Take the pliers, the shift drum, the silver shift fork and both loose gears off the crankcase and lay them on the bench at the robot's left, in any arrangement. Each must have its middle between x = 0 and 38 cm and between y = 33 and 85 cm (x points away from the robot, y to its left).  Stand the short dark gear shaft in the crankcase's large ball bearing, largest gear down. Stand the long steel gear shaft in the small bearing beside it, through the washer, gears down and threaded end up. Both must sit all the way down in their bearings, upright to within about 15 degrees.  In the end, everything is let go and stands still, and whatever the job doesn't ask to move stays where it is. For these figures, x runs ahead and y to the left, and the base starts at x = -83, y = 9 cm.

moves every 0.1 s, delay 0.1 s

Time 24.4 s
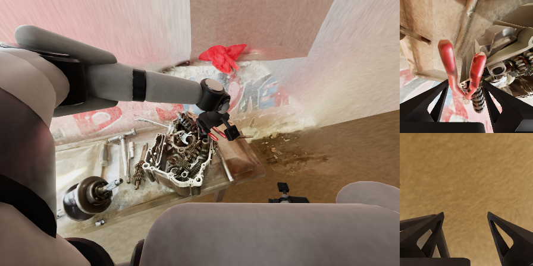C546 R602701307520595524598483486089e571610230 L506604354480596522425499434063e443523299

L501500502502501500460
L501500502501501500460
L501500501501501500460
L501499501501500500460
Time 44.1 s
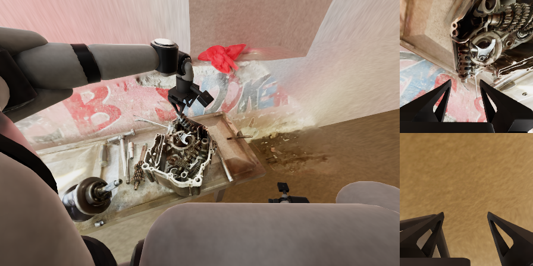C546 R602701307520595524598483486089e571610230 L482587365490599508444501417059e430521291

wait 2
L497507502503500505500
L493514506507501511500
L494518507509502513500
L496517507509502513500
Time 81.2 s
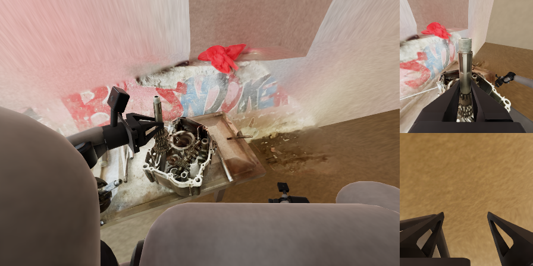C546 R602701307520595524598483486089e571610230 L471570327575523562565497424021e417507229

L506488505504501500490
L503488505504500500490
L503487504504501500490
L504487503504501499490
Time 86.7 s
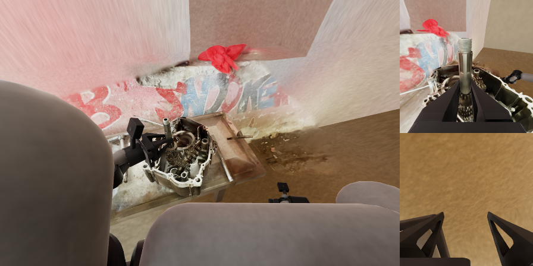C546 R602701307520595524598483486089e571610230 L474589329577512563564499423021e411521252

L500504500
L500504500
L500505501
L500504501
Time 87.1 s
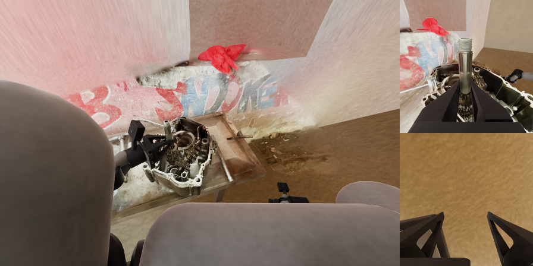C546 R602701307520595524598483486089e571610230 L474591330577512563564499423021e411522254

L500503500
L500504500
L500503501
L500503501
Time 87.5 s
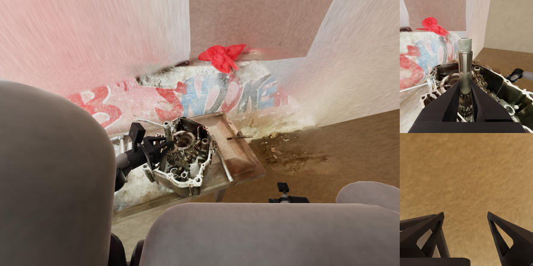C546 R602701307520595524598483486089e571610230 L474593329577511563564499423021e411524255

L500500500500500500490
hold
hold
hold
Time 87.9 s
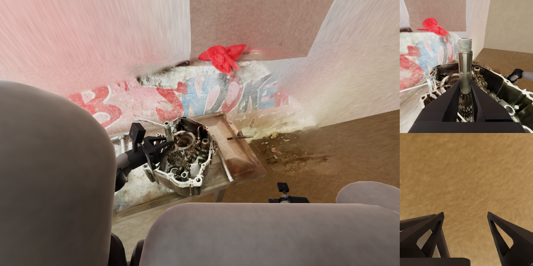C546 R602701307520595524598483486089e571610230 L474593329577510563563499423021e411524255

L499501500500500500520
L499501500500500500520
L500500500499500500518
L500504498
L499503498
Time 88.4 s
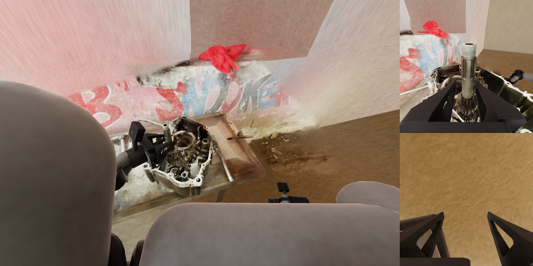C546 R602701307520595524598483486089e571610230 L474591330577508563563500422038e411524256

L500502498
L500501499
L493500493
L486498487
L478495482
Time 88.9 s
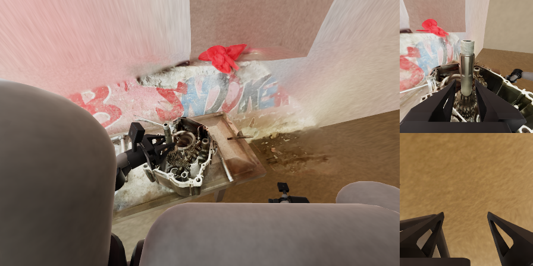C546 R602701307520595524598483486089e571610230 L473592329578510562563499422038e411523254

L475493480
L479495484
L485497489
L492498495
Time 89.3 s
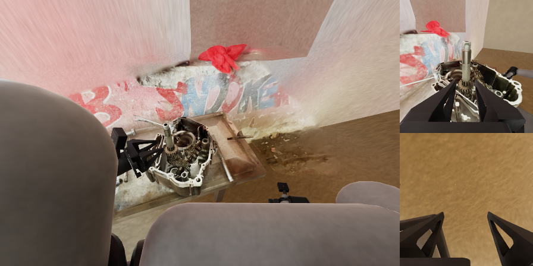C546 R602701307520595524598483486089e571610230 L465590322577510563563499422038e411519248

L497499498
hold
hold
hold
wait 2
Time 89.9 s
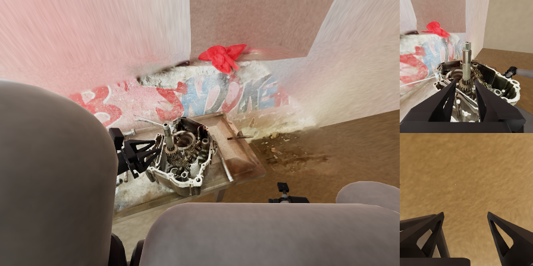C546 R602701307520595524598483486089e571610230 L464590322577510563563499422038e411519247

hold
B501496506
B502492512
B502488517
B503486518
B502485519
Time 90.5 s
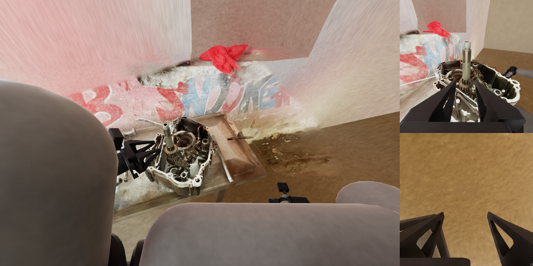C546 R603701307520595524598483486089e572610230 L464590321577510563563499423038e411519247

B502485519
B502484519
B502484519
B503484519
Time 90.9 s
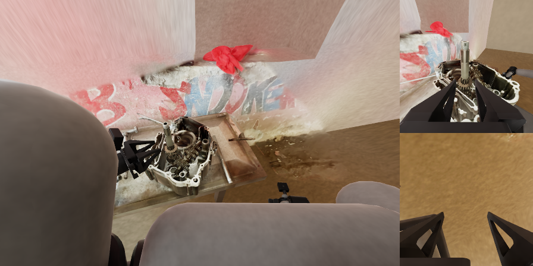C546 R604701307520595524598483486089e573611230 L465590321577510563563499423038e412519247

B503485519
B503485519
B502485519
B502485519
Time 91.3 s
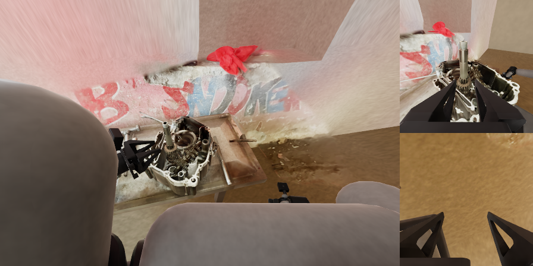C546 R605698308519595524598483488089e575608231 L466588320576510564565499424038e414516245

B502484519
B502484519
B502484519
B502485519
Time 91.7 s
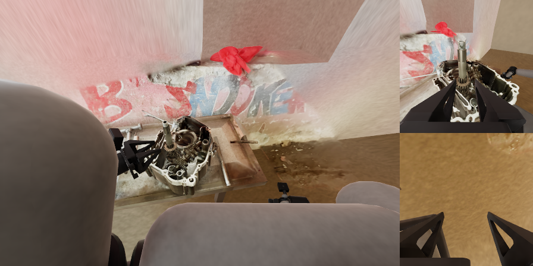C546 R605699310520595524598483487089e575609232 L467589323577510563564499423038e414517248

B502485519
B502485519
B502485519
B503484519
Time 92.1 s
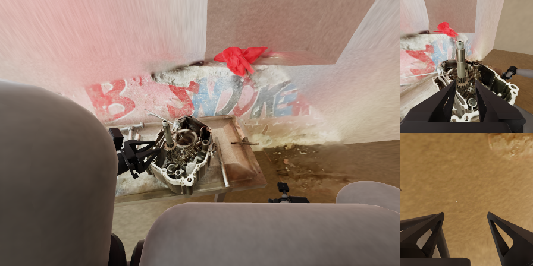C546 R607700311520595524598483487089e576610233 L468590324577510563564499423038e416518250

B503484519
B503484519
B502485519
B502485518
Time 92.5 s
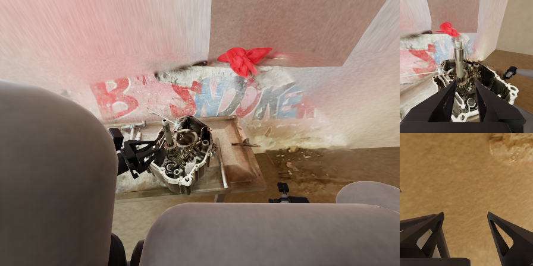C547 R606702304519595524598483488089e576612226 L467592316576510564564499424038e415521241

B502485519
B502485519
B502485519
B502485519
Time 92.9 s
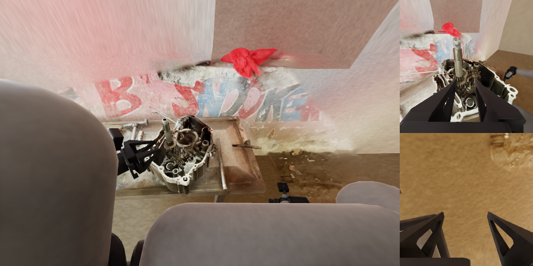C546 R604700307520595524598483486089e573609230 L466589321577510563564499423038e413518247

B502485519
B502484519
B502484519
B502484519
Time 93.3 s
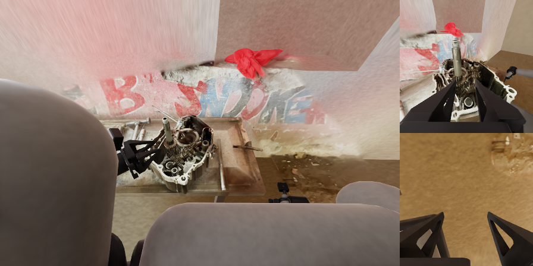C547 R605701308519595524598483488089e575611230 L466590319576510564565499424038e415519244

B502485519
B502485518
B502485519
B502489513
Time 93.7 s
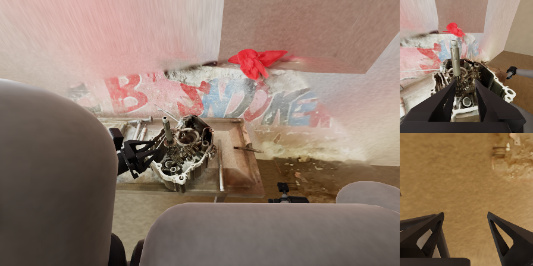C546 R605698308520595524598483487089e575607230 L466587321576510564564499423038e414516246

B501493507
hold
hold
hold
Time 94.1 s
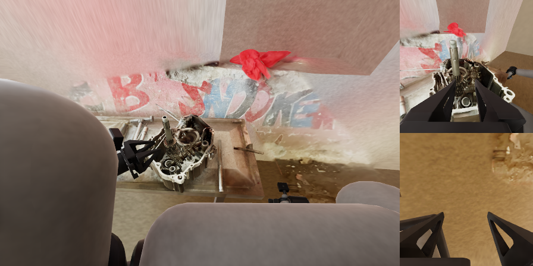C546 R605697306520595524598483486089e573607229 L466586320577510563563499422038e413515246

hold
L500499497498500503500
L501499495495500507500
L502497493492500512500
L503494492490500515500
L503493490487500518500
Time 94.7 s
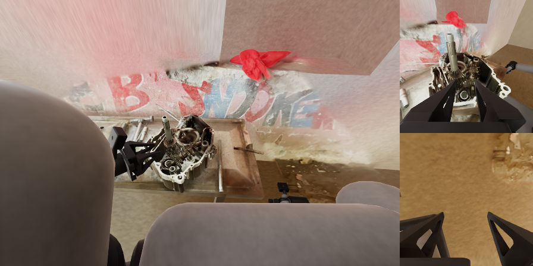C546 R605697306520595524598483486089e573607229 L466588317574529561564498423038e416509236

L504493489485500520500
L507491492486500521530
L508491496486500522530
L514492501486500522518
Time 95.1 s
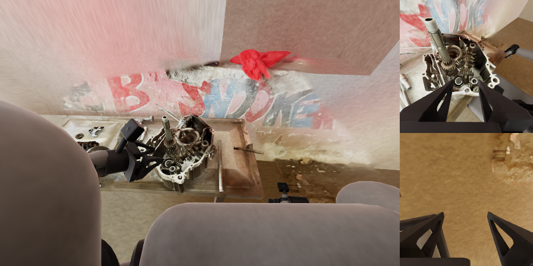C546 R605697306520595524598483486089e573607229 L469588312563559551565497424058e420502225

L519493505486499522500
L533495513485500521500
L545496519484502520500
L553497522483504519500
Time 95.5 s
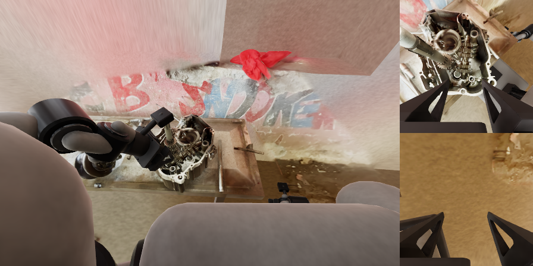C546 R604697306520595524598483486089e573607229 L479586316535588533568500427068e420503242

L553500522482504520500e536502615
L544502523483504521500e566476593
L535498527484505524500e584465576
L521498529487506524500e577476558
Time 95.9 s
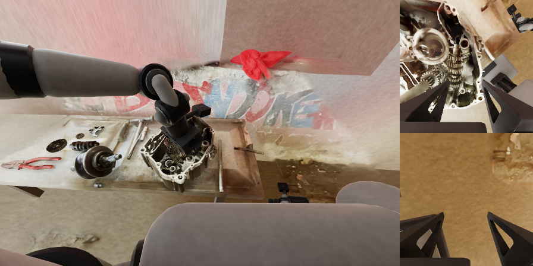C546 R605697306520595524598483486089e573607229 L492590322517598509568495427068e428505275

L511502523488507521500e563492544
L502507512489506515500
L497508508491504511500
L498506506494503507500e524501512
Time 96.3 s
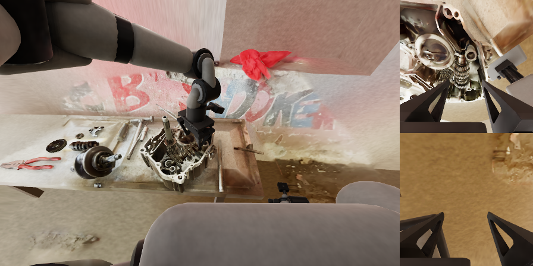C546 R605697306520595524598483486089e573607229 L494591330490599492564500424068e451501291

L501502506496502504500e522495506
L500498504499503504500
L501497504501502502500
L500498501
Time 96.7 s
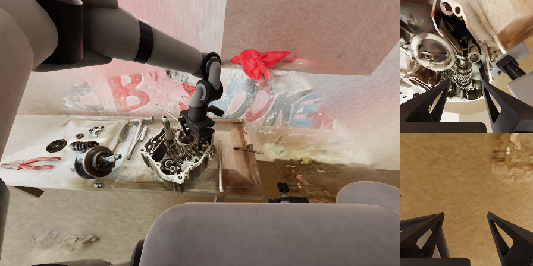C546 R605697306520595524598483486089e573607229 L494593331486598486563498422068e457502294

L499498501
L499498501
L499498501
L499498501
L500498500
hold
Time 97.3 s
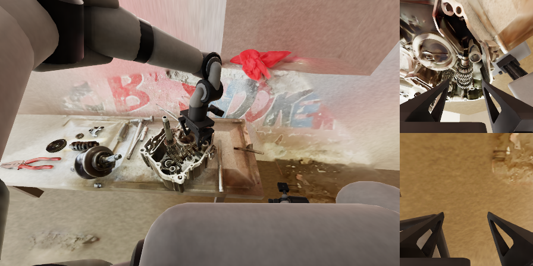C546 R605697306520595524598483486089e573607229 L494593332485598487563499422068e457503295

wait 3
L498510501494503501500
L496520502488507503500
L500519501491504501500
L500519494495501499500e508504504
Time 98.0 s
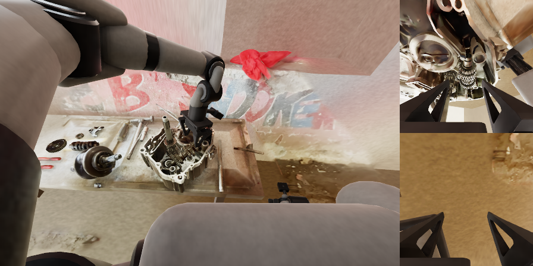C546 R605697306520595524598483486089e573607229 L492597333480596480558495418068e457509298

L499515496498501499500e511492499
L498511502500502500500
L501505503
L500506500
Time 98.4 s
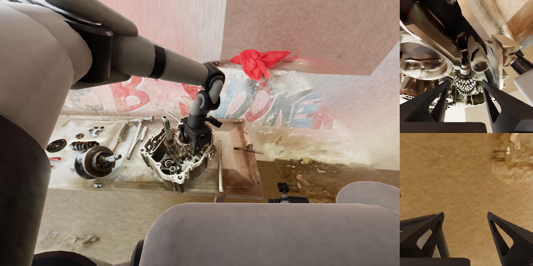C546 R605697306520595524598483486089e573607229 L491603331480595476556492418068e459510299

L500508499e511492498
L498509498e513490498
L501503500
L505502502
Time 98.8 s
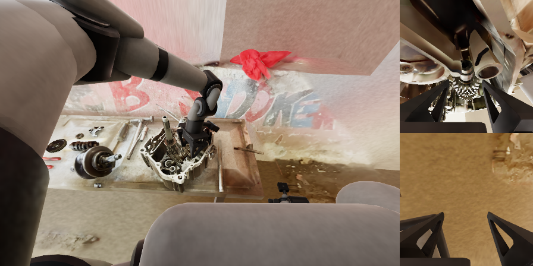C546 R605697306520595524598483486089e573607229 L490606330479595476556492418068e462509299

L501505500
L499505500e507496500
L499504500500499500460e507496500
L502499501500500500460
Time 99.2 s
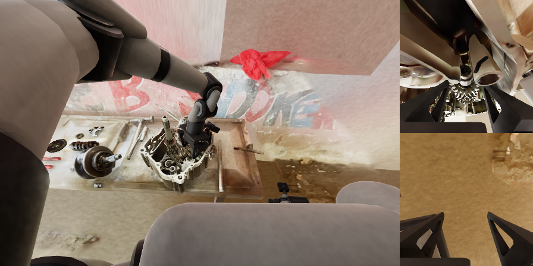C546 R605697306520595524598483486089e573607229 L489609329479595476556492418054e463508299

L504498501500500499460
L503498502500500499460
L504498501500500499460
L504498501500500499460
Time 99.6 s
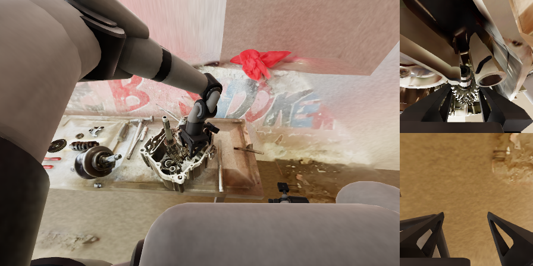C546 R605697306520595524598483486089e573607229 L489609329479595475557491418047e464508299

L503498502
L503498502
L503498501
L502498501
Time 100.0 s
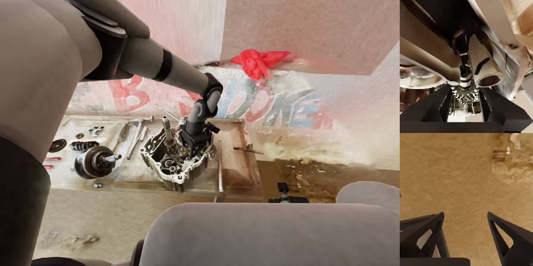C546 R605697306520595524598483486089e573607229 L490609329480595475556491418047e464508299

hold
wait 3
L501494501503500497490
L502490501505500493490
L502482501509499489490
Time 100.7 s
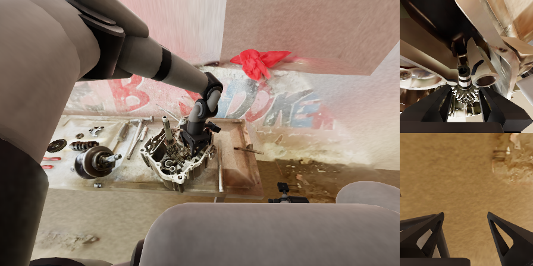C546 R605697306520595524598483486089e573607229 L491608329484596478555490417047e461506297

L504476501511499486490
L506464497513499483490
L506457494515499481490
L498454495518495480490
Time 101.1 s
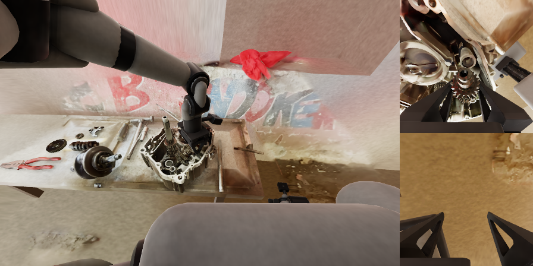C546 R605697306520595524598483486089e573607229 L495599328505599491553490416047e450499287

L492457496520492480490
L480468493519487482490
L473476492518484484490
L470480493518483484490
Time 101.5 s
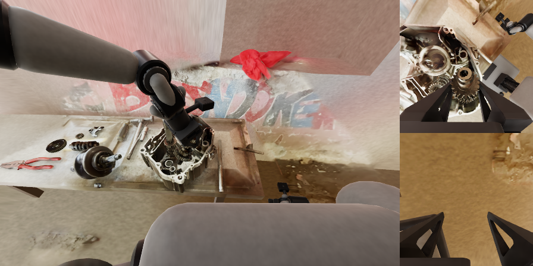C546 R605697306520595524598483486089e573607229 L492586324532593517560494420047e433493263

L472478496519484483490
L473480498521486483490
L473483499522488483490
L476486500520491485490
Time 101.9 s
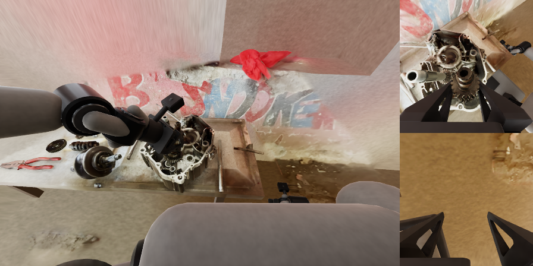C546 R605697306520595524598483486089e573607229 L481581321545576546573498432047e423498237

L481486501519493486490
L487487502517495488490
L488490501514496490490
L491493501510497493490
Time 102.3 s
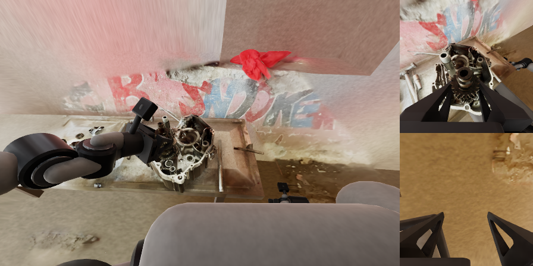C546 R605697306520595524598483486089e573607229 L473578321552552567579500438047e422505221

L494493501507498495490
L499493501504499497490
L502494501
L502494501
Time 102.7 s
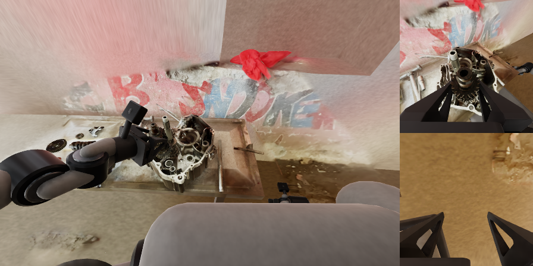C546 R605697306520595524598483486089e573607229 L470578321552548570580501440047e422506219

L502494501
L502494501
L502494501
L502495501
L502496500
L502497500
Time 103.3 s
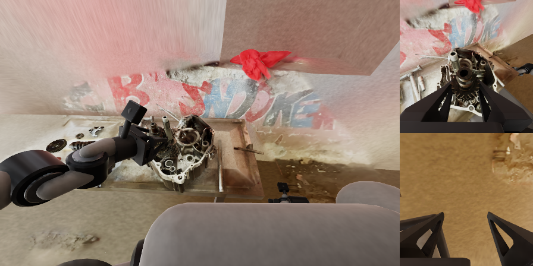C546 R605697306520595524598483486089e573607229 L471577322553547571580501440047e422506219

L501498500
L500498500
hold
L500505503497501502490
L500512505493501505490
L499519505494500504490
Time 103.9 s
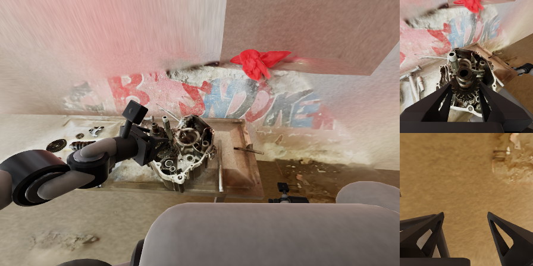C546 R605697306520595524598483486089e573607229 L471579322552551569579500439047e421505221

L498519503
L498515500
L497516500
L496513503
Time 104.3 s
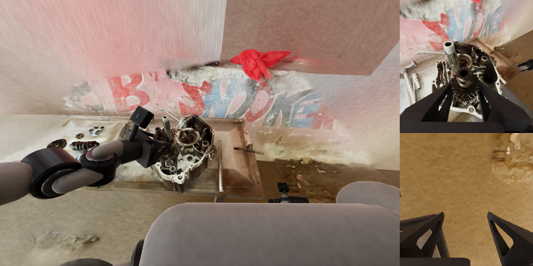C546 R605697306520595524598483486089e573607229 L471584323552551568580499440047e420504229

L498513502e493505512
L497510501e493506506
L496511498
L495514496
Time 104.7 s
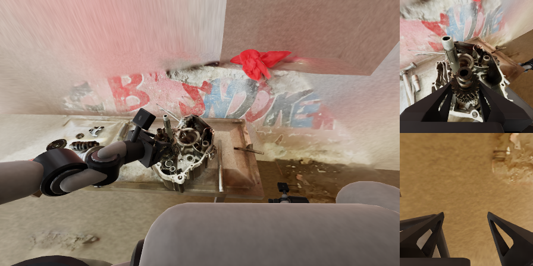C546 R605697306520595524598483486089e573607229 L471587324552552568579500439047e419505233

L497508501
L498509501
L500508500
L499505499
